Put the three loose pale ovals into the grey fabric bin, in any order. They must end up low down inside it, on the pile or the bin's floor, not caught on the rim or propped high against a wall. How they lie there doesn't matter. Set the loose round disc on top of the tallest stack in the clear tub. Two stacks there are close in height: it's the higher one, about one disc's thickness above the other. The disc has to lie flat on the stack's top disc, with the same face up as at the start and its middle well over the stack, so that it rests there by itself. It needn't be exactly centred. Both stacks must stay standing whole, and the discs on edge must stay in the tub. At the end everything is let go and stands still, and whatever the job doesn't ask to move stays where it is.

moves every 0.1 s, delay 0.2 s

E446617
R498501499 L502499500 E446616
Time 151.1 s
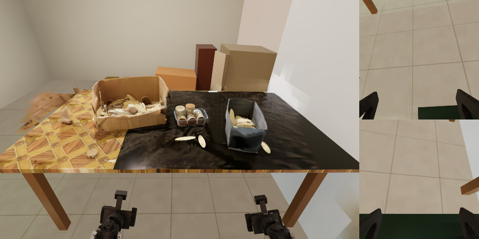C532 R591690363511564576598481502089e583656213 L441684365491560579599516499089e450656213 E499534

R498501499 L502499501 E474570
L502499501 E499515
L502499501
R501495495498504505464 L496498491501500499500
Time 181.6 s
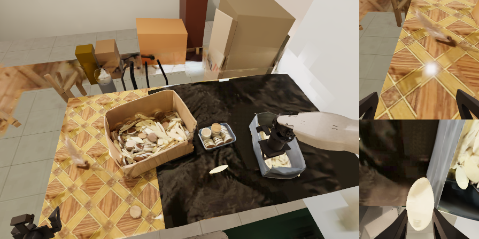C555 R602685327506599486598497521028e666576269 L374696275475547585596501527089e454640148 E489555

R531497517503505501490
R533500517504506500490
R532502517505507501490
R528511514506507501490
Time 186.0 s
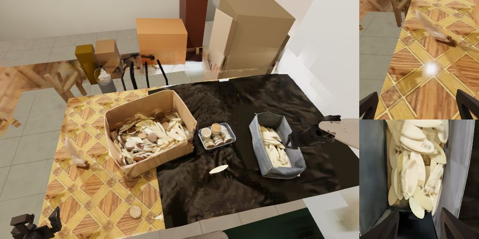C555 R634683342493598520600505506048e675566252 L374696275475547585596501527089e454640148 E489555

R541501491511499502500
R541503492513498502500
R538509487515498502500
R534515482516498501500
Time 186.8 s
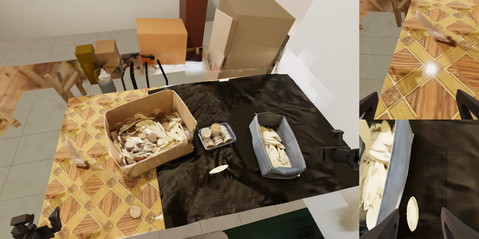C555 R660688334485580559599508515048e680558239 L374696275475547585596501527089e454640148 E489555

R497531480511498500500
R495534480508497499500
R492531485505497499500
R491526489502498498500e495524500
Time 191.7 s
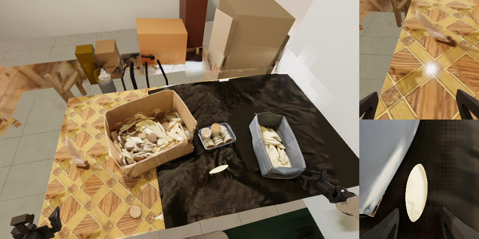C555 R656719321483565574597499523048e674582243 L374696275475547585596501527089e454640148 E489555

R498504502
R499503502
R499503501
R499503501
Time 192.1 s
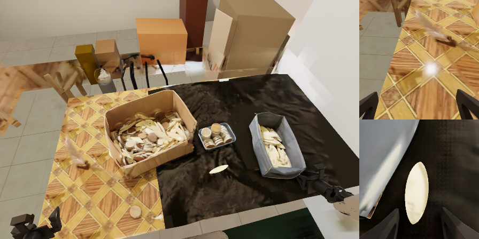C555 R655721321483565574597499523048e673584243 L374696275475547585596501527089e454640148 E489555

R500504501
R500500500
R500500500500500500500
R500500499
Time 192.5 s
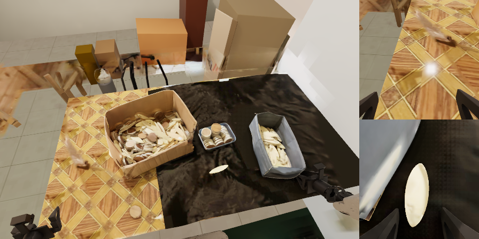C555 R655721322481564575597499525048e673585244 L374696275475547585596501527089e454640148 E489555

R500499499
R499499503
R499499507
R499501506
R500500500
R500500500500500500500
R500499500
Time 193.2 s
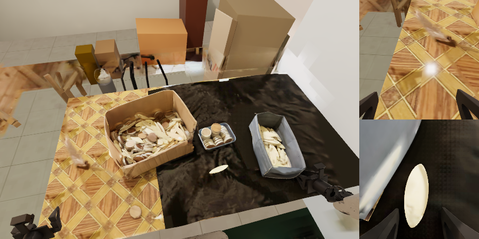C555 R655721322481563575597499525048e673585244 L374696275475547585596501527089e454640148 E489555

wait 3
R500499500500500500460
R500499500500500500460
R500499500500500500465
R501499500499500500485
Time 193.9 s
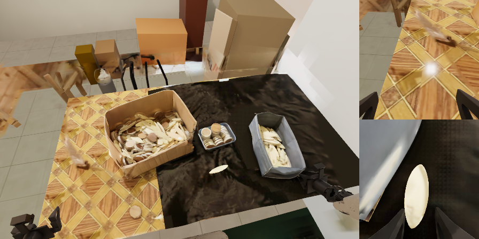C555 R655721322480563575597499526025e673585244 L374696275475547585596501527089e454640148 E489555

hold
hold
hold
hold
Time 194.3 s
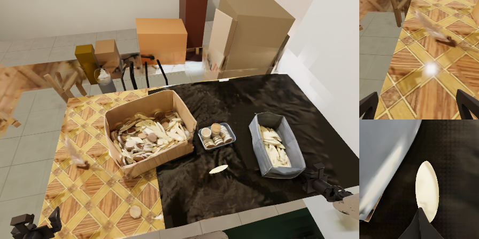C555 R655721322481563575597500526000e673585244 L374696275475547585596501527089e454640148 E489555

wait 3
R502493501
R505486503499500499500
R505488506495497498540
R508489512493495497540
R507491516493495497540
R504492517495496497540
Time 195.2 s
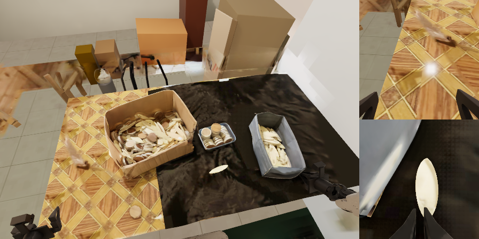C555 R656720322480569569596500528019e674582244 L374696275475547585596501527089e454640148 E489555

R503495513496496498528
R501496507498497499513
R502496507498498499500
R502497507497497499500
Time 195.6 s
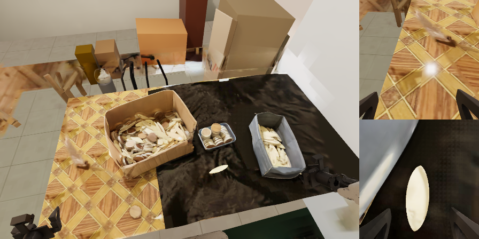C555 R658719326479576562594499533068e674580245 L374696275475547585596501527089e454640148 E489555

R503496511496497499500
R503495512497497499500
R500495509
R499496505
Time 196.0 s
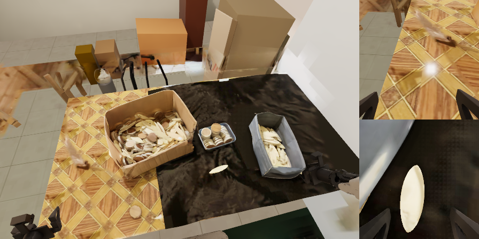C555 R659719328478580556593500536068e674580246 L374696275475547585596501527089e454640148 E489555

R498497501
R499497501
R499498501
R499499501
R499498501
R500498501
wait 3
R499500502
R498502504500501499500
R498504504
R496506503
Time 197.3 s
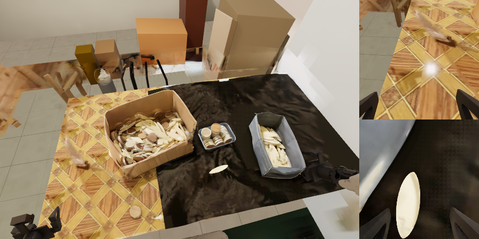C555 R660718330478580556593499538068e674580247 L374696275475547585596501527089e454640148 E489555

R497508501
R499508500
R499506499
R499506498
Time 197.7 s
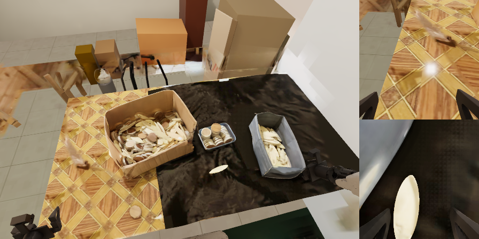C555 R659721331479580556593499537068e673582248 L374696275475547585596501527089e454640148 E489555

R500506499
R500507499
R500500500
R500500500500500500500
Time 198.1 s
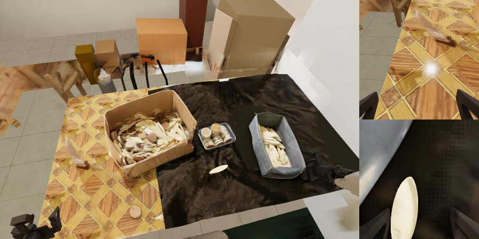C555 R659722332478579557593499538069e672583248 L374696275475547585596501527089e454640148 E489555

R501500499
R500501498
hold
hold
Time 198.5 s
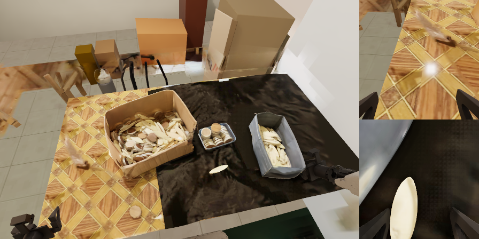C555 R659722332477579557593499538069e672584248 L374696275475547585596501527089e454640148 E489555

R500500499500500500460
R500500499500500500460
R500500499500500500470
R501499499499500499490
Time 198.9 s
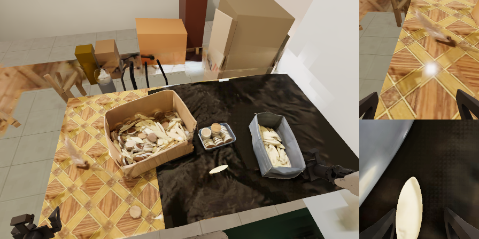C555 R659722333477579557592500538045e672584248 L374696275475547585596501527089e454640148 E489555

R502499498
R502499499
hold
R501500499500501500507
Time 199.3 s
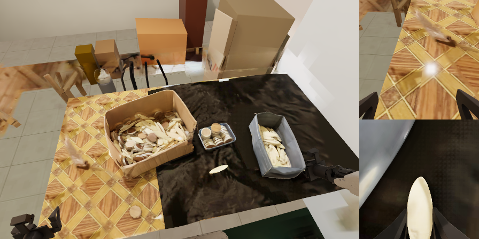C555 R659722333477579557592499538028e672584248 L374696275475547585596501527089e454640148 E489555

hold
hold
R500499498
hold
hold
